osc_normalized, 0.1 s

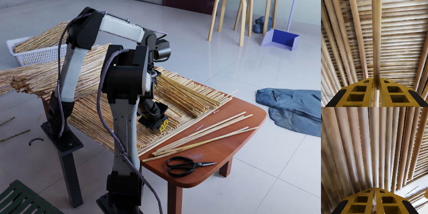R 303 8 28, 51 3 -86, 86 9 51, 0. L 379 206 57, 0 1 -100, 100 4 0, 6. Camera -242 -688 671, 52 67 -53, 79 -61 0

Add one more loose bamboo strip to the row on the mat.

[0.000, 0.000, 0.000, 0.000, 0.000, 0.000, 1.00, -0.034, 0.002, -0.015, -0.001, 0.036, 0.006, 0.98]
